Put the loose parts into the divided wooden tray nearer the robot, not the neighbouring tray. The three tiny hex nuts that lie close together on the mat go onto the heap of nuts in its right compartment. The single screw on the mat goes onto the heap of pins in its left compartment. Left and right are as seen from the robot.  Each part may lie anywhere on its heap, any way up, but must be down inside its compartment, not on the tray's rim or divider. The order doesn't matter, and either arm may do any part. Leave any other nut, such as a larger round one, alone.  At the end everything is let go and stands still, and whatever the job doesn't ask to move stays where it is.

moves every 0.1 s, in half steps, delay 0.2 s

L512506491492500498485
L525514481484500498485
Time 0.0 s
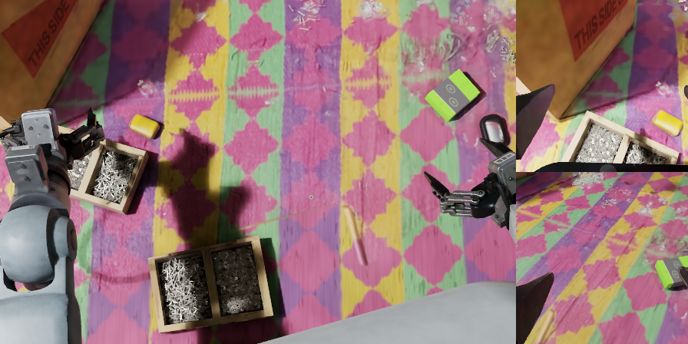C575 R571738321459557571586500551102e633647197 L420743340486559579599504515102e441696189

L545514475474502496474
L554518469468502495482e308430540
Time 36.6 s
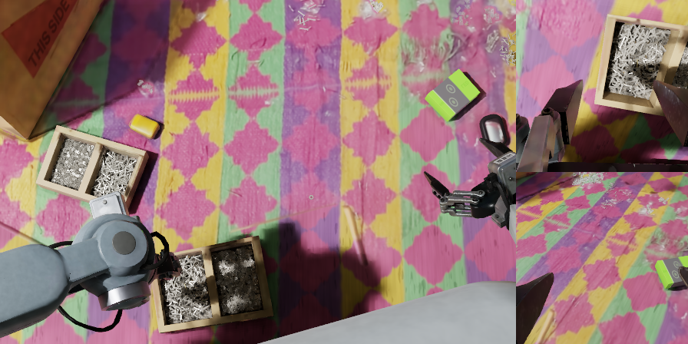C575 R571738321459557571586500551102e633647197 L457761274500600500594500533059e385645237

hold
hold
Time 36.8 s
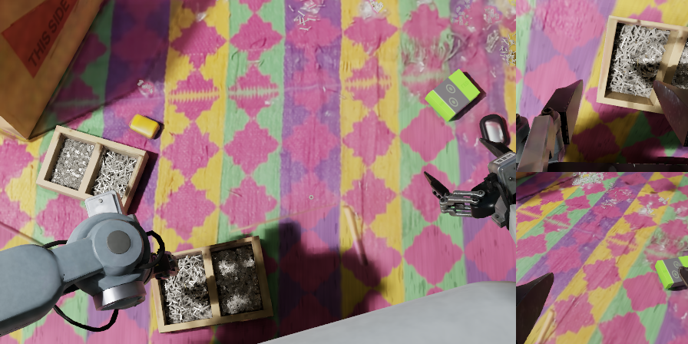C575 R571738321459557571586500551102e633647197 L457761274500600500594500533059e385644237

hold
hold
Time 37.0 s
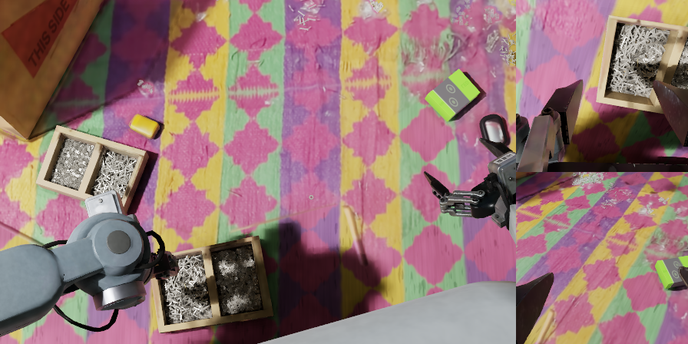C575 R571738321459557571586500551102e633647197 L457761274500600500594500533059e385644237

hold
hold
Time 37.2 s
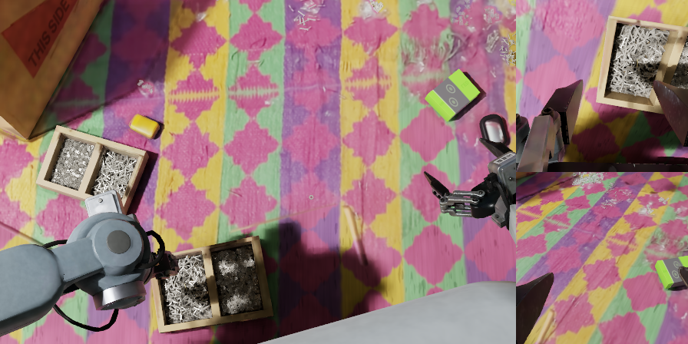C575 R571738321459557571586500551102e633647197 L457761274500600500594500533059e385644237

hold
hold
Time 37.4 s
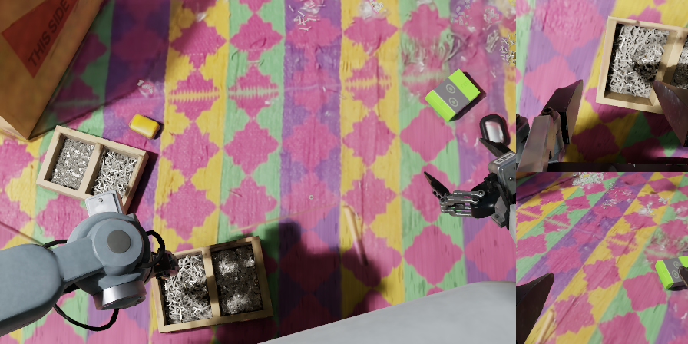C575 R571738321459557571586500551102e633647197 L457761275500600500594500533059e385644237

hold
hold
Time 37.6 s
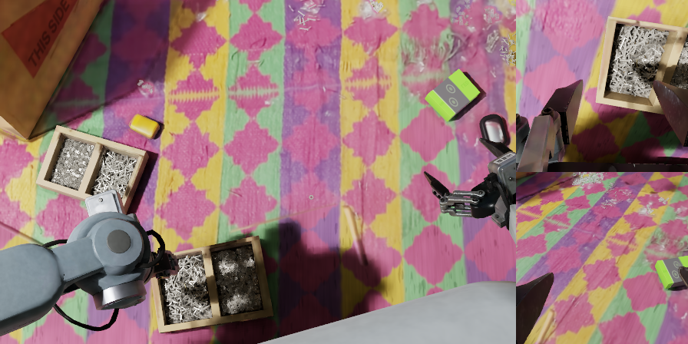C575 R571738321459557571586500551102e633647197 L457761275500600500594500533059e385644237

hold
hold
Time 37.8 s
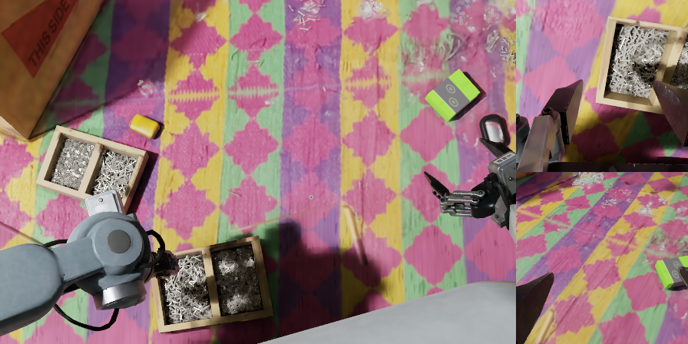C575 R571738321459557571586500551102e633647197 L457761275500600500594500533059e385644237

done
